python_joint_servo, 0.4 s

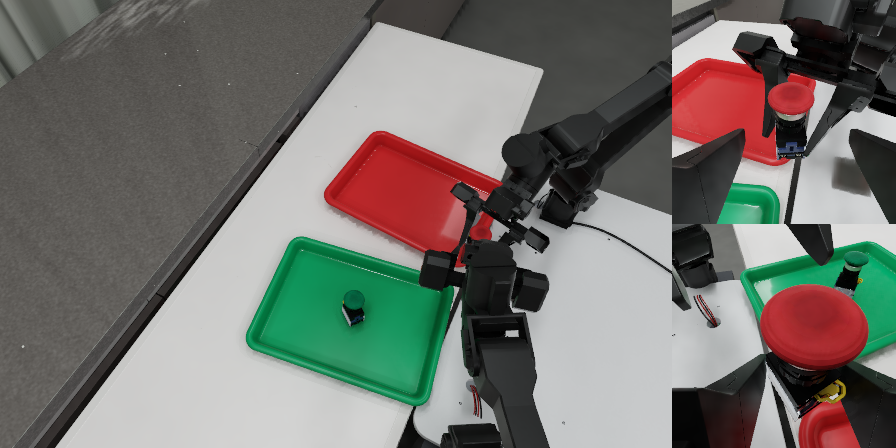R joints 54 53 26 -11 -18 -13, 127 -23 122, 20 79 -58, 97 -24 0, 39. L joints -58 44 34 -16 16 7, 114 19 172, 23 -88 -43, -97 -25 0, 71. Camera 122 497 874, 28 -49 -83, -87 -49 0
right.servo_j([0.948, 0.923, 0.461, -0.188, -0.307, -0.229])
right.gripper.move(0.039)
left.servo_j([-1.014, 0.763, 0.592, -0.284, 0.275, 0.128])
left.gripper.move(0.071)

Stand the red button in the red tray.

right.servo_j([0.612, 0.840, 0.383, -0.190, -0.261, -0.193])
right.gripper.move(0.000)
left.servo_j([-1.155, 0.468, 0.618, -0.637, 0.026, 0.007])
left.gripper.move(0.070)
